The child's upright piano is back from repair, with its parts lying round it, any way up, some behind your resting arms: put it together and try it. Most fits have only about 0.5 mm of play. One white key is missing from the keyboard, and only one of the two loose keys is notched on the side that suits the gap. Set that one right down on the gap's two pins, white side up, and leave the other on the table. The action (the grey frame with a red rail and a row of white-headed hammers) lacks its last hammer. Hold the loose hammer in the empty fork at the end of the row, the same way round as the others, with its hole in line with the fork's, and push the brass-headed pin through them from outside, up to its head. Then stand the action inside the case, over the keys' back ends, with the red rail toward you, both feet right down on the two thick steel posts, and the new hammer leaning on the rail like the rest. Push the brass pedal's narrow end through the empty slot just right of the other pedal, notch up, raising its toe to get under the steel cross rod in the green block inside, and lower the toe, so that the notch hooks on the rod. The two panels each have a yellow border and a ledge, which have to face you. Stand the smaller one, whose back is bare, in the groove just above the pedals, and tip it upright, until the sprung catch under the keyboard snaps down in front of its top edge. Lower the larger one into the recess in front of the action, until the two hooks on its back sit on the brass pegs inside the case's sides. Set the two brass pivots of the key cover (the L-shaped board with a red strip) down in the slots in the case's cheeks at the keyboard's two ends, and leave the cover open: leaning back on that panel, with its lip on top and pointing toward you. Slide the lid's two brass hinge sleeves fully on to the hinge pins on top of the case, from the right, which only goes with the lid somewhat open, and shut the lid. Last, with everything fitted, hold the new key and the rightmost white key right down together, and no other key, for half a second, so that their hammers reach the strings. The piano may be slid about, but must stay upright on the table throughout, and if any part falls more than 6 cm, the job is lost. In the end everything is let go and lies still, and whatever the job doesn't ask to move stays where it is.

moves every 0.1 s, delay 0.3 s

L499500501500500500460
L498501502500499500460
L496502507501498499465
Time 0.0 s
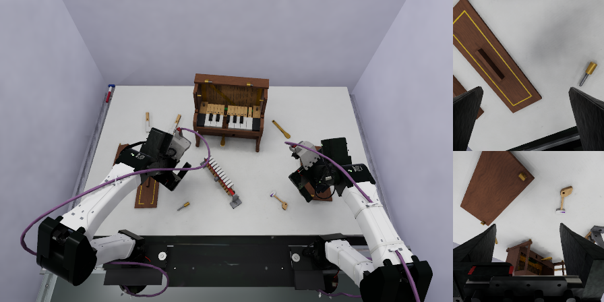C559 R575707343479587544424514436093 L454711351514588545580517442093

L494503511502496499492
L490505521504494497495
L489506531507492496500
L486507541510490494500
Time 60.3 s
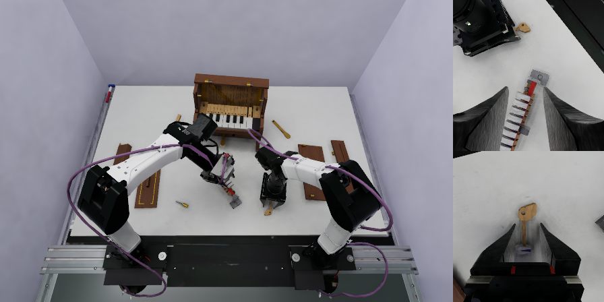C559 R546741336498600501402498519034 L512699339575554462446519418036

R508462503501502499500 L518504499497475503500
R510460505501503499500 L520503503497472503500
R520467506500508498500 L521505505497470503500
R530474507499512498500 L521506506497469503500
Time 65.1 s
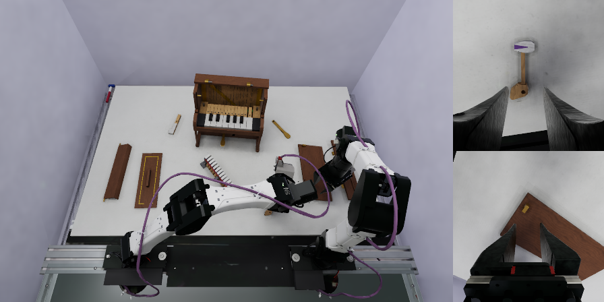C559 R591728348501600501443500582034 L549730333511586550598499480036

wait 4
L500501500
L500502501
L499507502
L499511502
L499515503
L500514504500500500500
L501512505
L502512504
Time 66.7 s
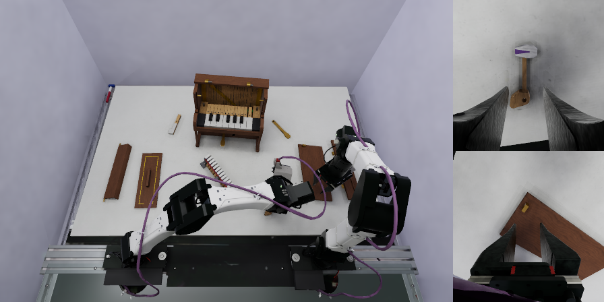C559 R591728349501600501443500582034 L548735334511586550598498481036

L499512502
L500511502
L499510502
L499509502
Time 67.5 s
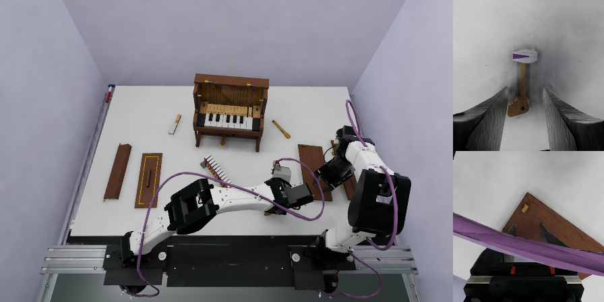C559 R591728349501600501443500582034 L548738334511586550598498481036

L498506501
L499504501
hold
hold
hold
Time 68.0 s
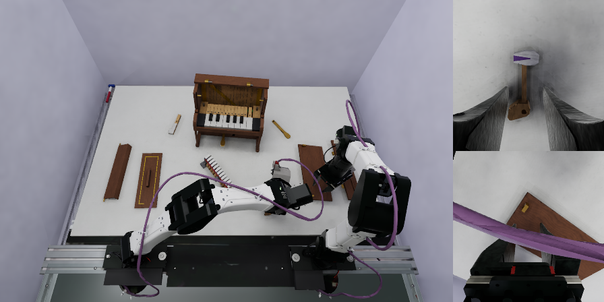C559 R591728349501600501443500582034 L548740335511586550598499481036

R499499500500500501525 L500501500499500500463
R499498501500501501525 L500501500499500500463
R496495503499501502517 L499500500499500501475
R493493504498502504500 L498499499
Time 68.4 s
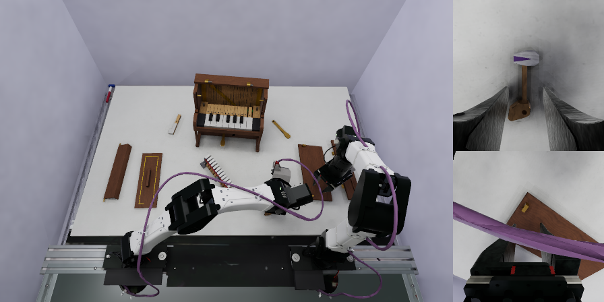C559 R591728349501600501443500582037 L548740335511586550598499481031

R488487506496504507500 L498493499
R485483506494507510500 L498487499
R479476508492511514500 L498477499500500501496
R474472508490513517500 L499468499501501500496
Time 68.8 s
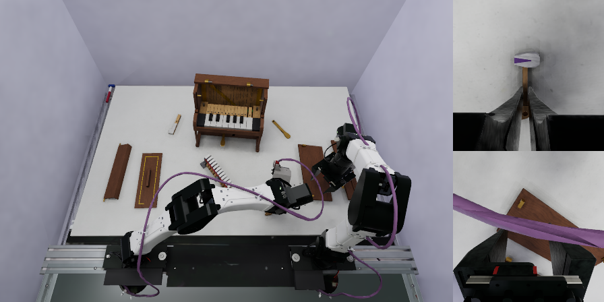C559 R591726351500600503444498582059 L548740335511586550598498481004

R470470508488515520500 L499463503505503500496
R467470506486516522500 L498460507509504500496
R466472503484517523500 L495458514515507501496
R465474502483518523500 L495453521521508501496
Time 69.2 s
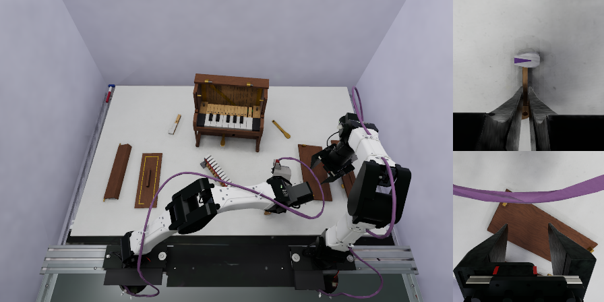C559 R588719358490600500450495586059 L547738335509587549598501481004

R465474501483518523500 L493449526525509500496
R465474502483518523500 L495446530528510499496
R465473504483518524500 L496445533529510498496
R465473505483518524500 L498445535530510497496
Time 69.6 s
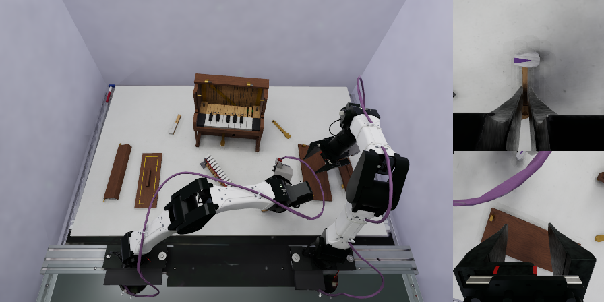C559 R580712363472596494463495593059 L544735338507583555596509475004

R464472506482518524500 L498445535531510497496
R464472507482518524500 L500444534531511497496
R464470508482518524500 L501442533531510496496
R463470508483518525500 L502441533531510495496
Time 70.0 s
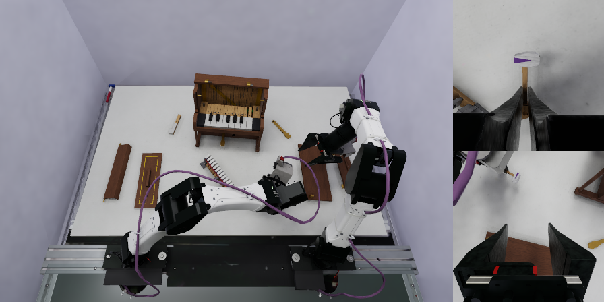C559 R573706367454588490477499597059 L540730345510571570592521466004

R464469509482518525500 L502441532530509494496
R464468510482518525500 L503440530528508494496
R466468512482518525500 L505440529527508493496
R467469513483518525500 L504440527526508492496
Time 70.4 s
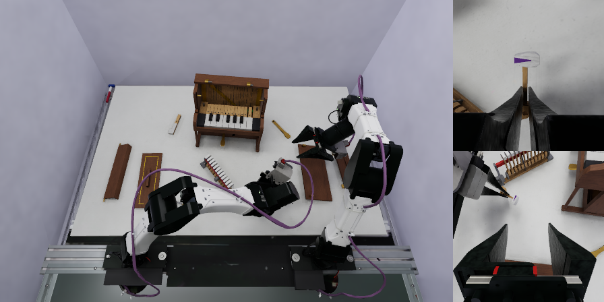C559 R566700371437577490491506599059 L537726353517555582585534459004

R468472511484516523500 L502441525526508492496
R470476510485515520500 L502440523526508492496
R471486506488511516500 L503438523526508492496
R472494503490509513500 L503437522527509491496
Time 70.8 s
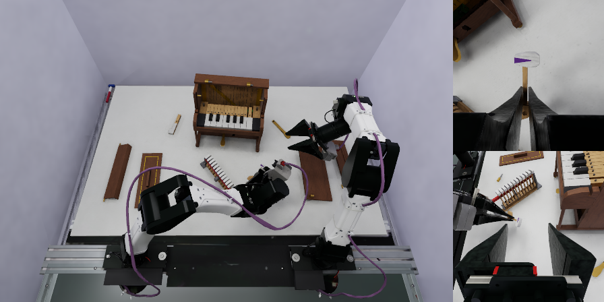C559 R558693375423563493503516599059 L535721360524540589578546458004

R475496500493506510500 L502437522526510491496
R479494499496505508500 L502439520525511491496
R484490498498504506500 L504444515522510491496
R488488497498503506500 L506448511520510491496
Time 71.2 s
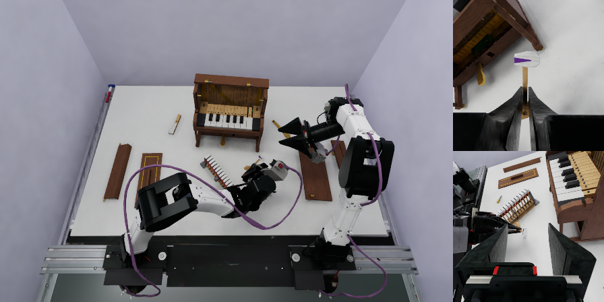C559 R551693378416554494510526596059 L533716368530524592573557462004

R491487495498503505500 L507454507517509492496
R492488494498502506500 L506460505515509492496
R493489493498502505500 L504466504513508493496
R493488493498501505500 L504472502511506493496
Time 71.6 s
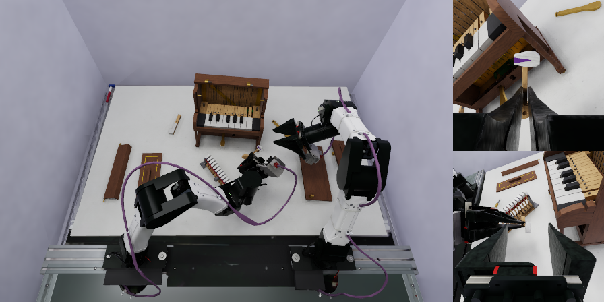C559 R547694379415553495511527596059 L531709374536509593570563467004

R493488492497501505500 L504473502510506494496
R493487492497501505500 L505475502510506494496
R494488493498501505500 L504478501509506495496
R496492495498501504500 L504481500508505495496
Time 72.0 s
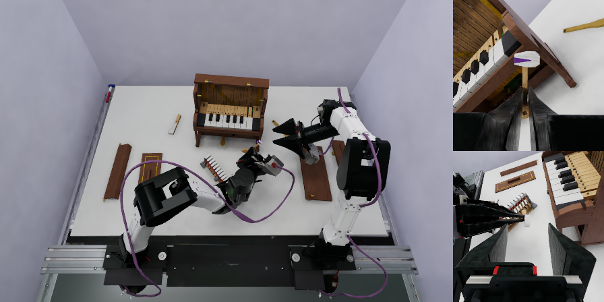C559 R547695379415552496512527596059 L531704376541500591569566469004

R498496497498501502500 L504482498506505495496
L505482497505505494496
R500502500 L504483497504504494496
L504483497504504493496
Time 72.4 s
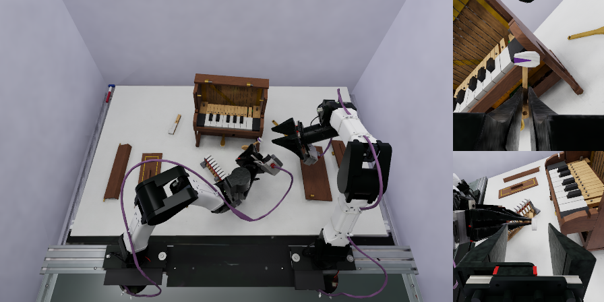C559 R545691377413549496512528595059 L531702378543496590568568471004

L504483497504503493496
L504484497503503494496
L502487498502502495496
L501491498502501497496
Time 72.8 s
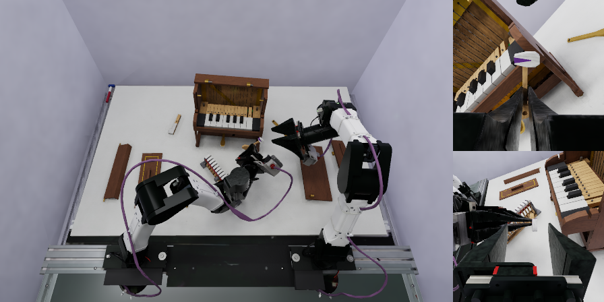C559 R545691377413548496512529595059 L531701377544495589567568471004

L500493498
L500494499
L500496499
L499497500
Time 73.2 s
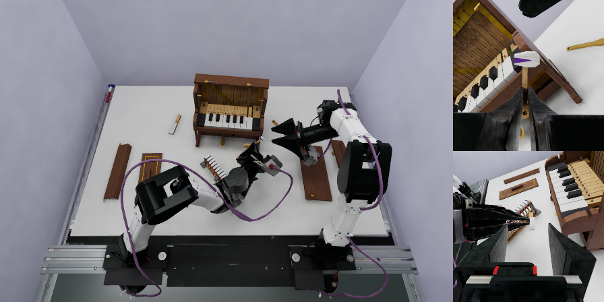C559 R545691377413548496512529595059 L532699377546491588569566471004

L499497500
L499497500
L499497500
L499497500
L499497500
L499498500
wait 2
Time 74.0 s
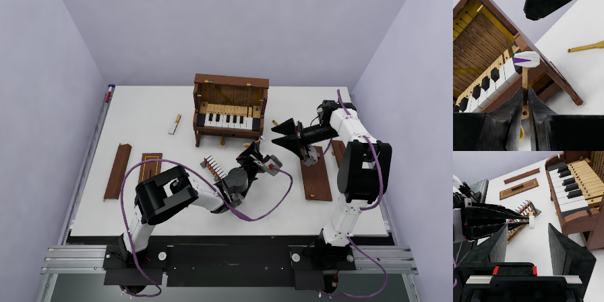C559 R545691377413548496512529595059 L532698377546490588570565471004

L500502500
L500502500
L500502500
L499502501
L499502501
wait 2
R499502500
R498503500
R496504500
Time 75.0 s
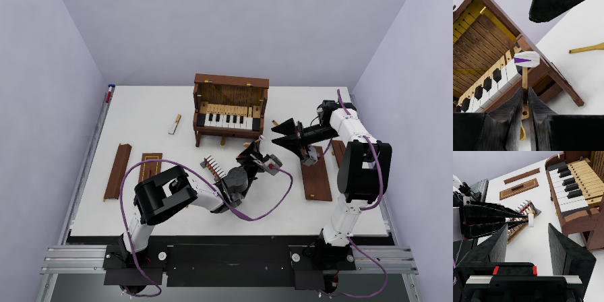C559 R545691377413548496512529595059 L532698377546490588570565472004

R494507500
R492509501
R492510501
R491510502
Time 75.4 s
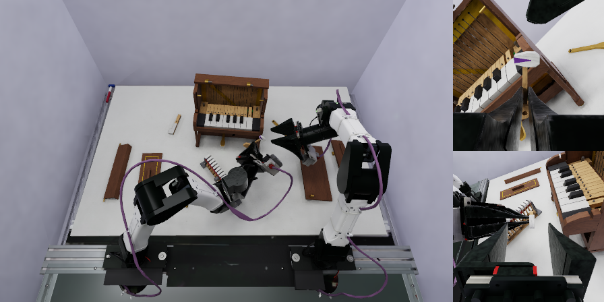C559 R544691377413548495511529595059 L532698377546490588570565471004

R492509502
R492508502501501499500
R494505502
R495504502
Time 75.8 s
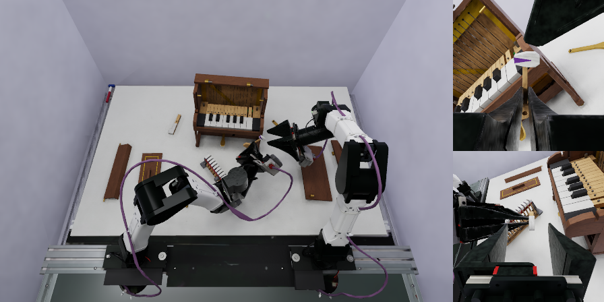C559 R541694377413549494511530595059 L532698377546490588570565471004

R495505502
R496505501
R495505501
R495504501
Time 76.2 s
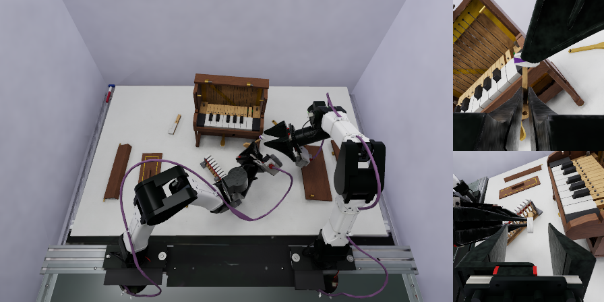C559 R539696377413549494511530595059 L532698377546490588570565471004

R496503501
R497502500
hold
hold
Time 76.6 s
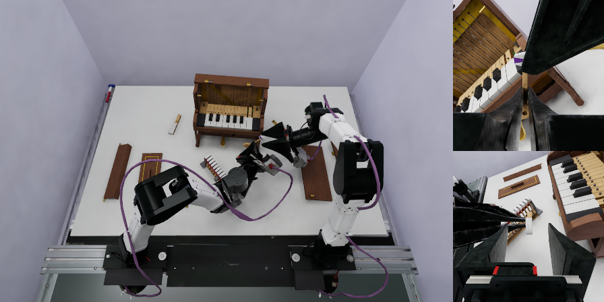C559 R537697377413549494511531595059 L532698377546490588570565471004

hold
R501498500
R501497500
R500496500
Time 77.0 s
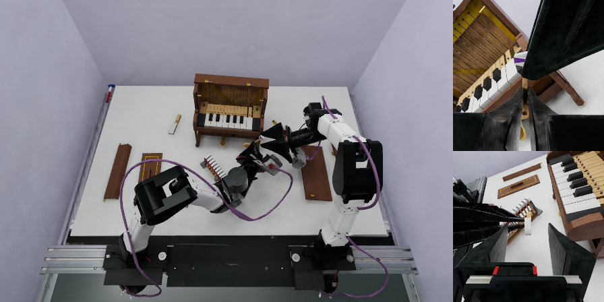C559 R537698377413549494511531594059 L532698377546490588570565471004

R500495500
R500496499
R500498500
hold
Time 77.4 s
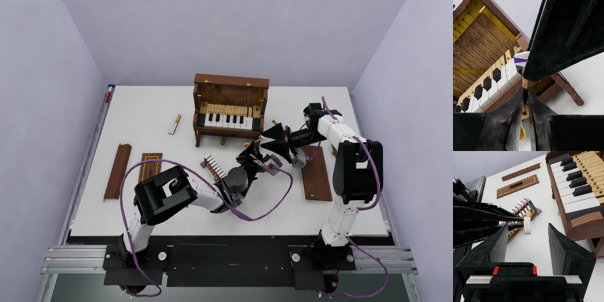C559 R537698377413550495512530595059 L532698377546490588570565471004

hold
hold
hold
hold
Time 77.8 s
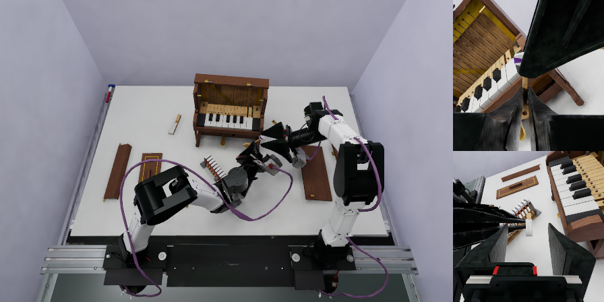C559 R537697377413550496512529595059 L532698377546490588570565471004

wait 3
R500501500499500500460
R500501500499500500460
R500501500499500500460
R500502500499500500479
R500501500499500500485
R500501499499499500492
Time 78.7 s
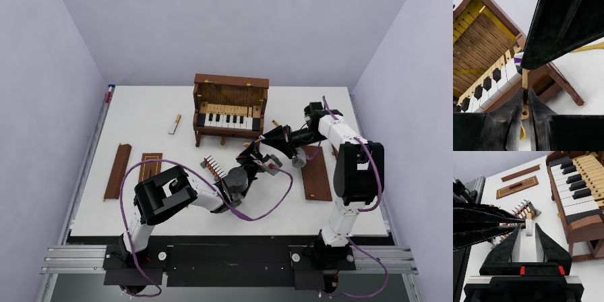C559 R537697377413550496512529595017 L532698377546490588570565471004

R500501499499499500492
R500501499499500500492
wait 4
L501500500500500500531
L501500500500500500531
L500500500500500500527
R500500502
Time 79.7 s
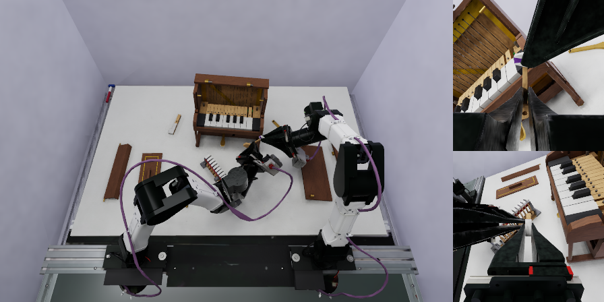C559 R537697377413550496512529595008 L532698377546490588570565471006

R500500503
R500500503
R500500503
R500499503 L501500498
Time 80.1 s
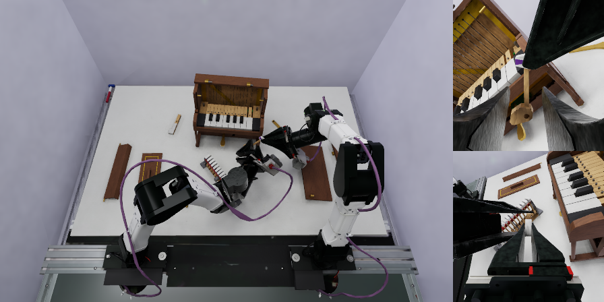C559 R537698377413550495512531594008 L532698377546490588570565471034

R500499503 L501500496
R500499502 L498501491
L495502488
L491502480
L490497473500501498500
L489493472499501498500
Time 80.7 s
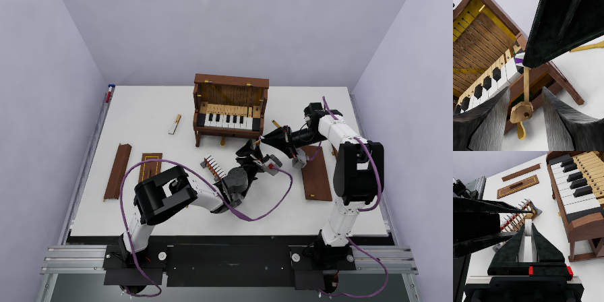C559 R537698377413550495512530595008 L531699377545491589569566471034

R500498500 L488492474498501499500
L487490482496501502500
L485493486493502506500
R500498499500499500492 L484498487490503511500
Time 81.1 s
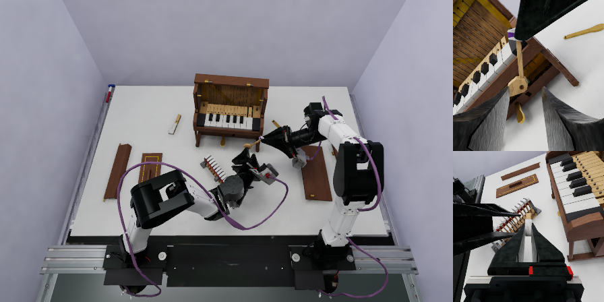C559 R537698377414550495512530595008 L528701370547494588566568469034

R499498499 L483504486487504514500
R499499497501497499492 L482511485485504518500
R498500496502496497492 L482517485484505520500
R497503492503494494492 L481522484483505522500
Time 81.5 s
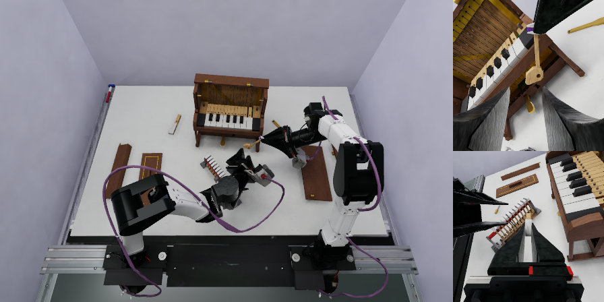C559 R537698377414550495512529595008 L523696366547499588563570467034

R496505488504491491492 L481523484482505522500
R494509484505488487492 L480521483482505522500
R494510481507486484492 L480516483482505521500
R495512479508484481492 L479509484482504520500
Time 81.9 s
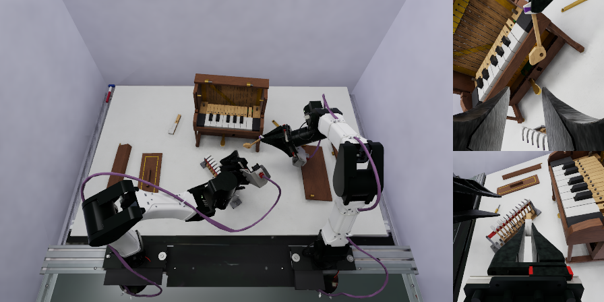C559 R536697377414551494509526596008 L517696362549517585550575457034

R496514477509483479492 L478507484482504520500
R497513476510482478492 L476508483481504521500
R498513476510482478492 L473510482481504523500
R499512476511482478492 L471513480480504524500
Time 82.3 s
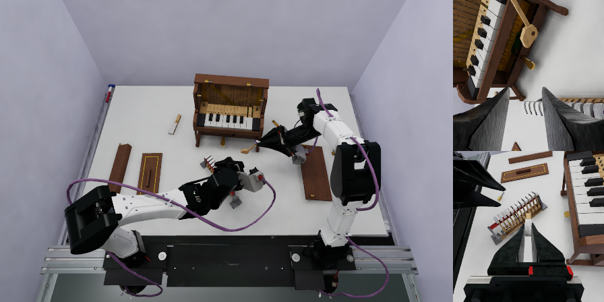C559 R533698373422562488499518598009 L511699358548539579531577444034

R500509477512482478492 L470514480481504524500
R501507477513482478492 L469519479481504524500
R501504478514482478492 L469523479481504524500
R502502479514482478492 L469527479481504524500
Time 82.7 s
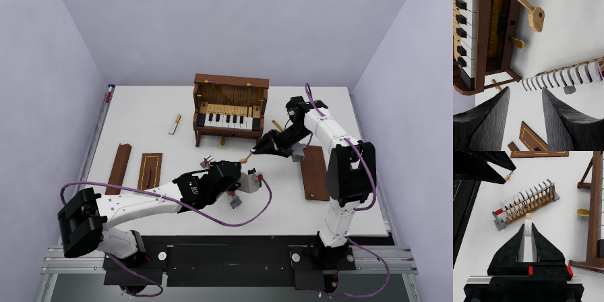C559 R530702367437575482484510598009 L505700354541559569513571431034

R503500480515482478492 L470530480481505525500
R504501481515482478492 L471534480481505526500
R505501481515482478492 L470536480481505526500
R506501483515483479492 L470535480481506526500
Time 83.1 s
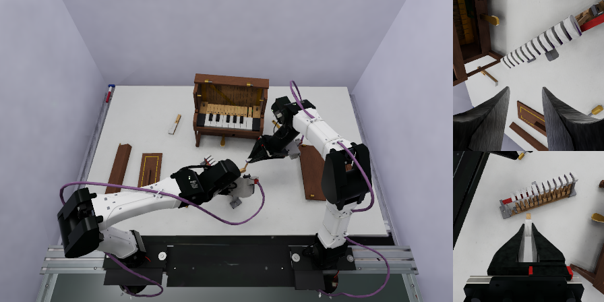C559 R527705361454586479467505594009 L497704349530576557497561421034

R507499485514485480492 L470532481482506525500
R509498490513488483492 L471530481482506525500
R510496493511491486492 L471530481482505525500
R511494497509494490492 L471528481482505524500
